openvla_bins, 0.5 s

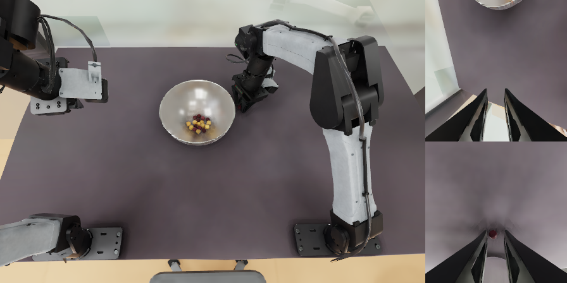R 93 -116 732, -19 56 81, 52 76 -40, 30. L -297 -95 501, 1 9 100, 8 99 -9, 29. Camera 617, 1 -45 -89

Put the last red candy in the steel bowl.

128 128 128 128 128 128 77 128 128 128 128 128 128 78
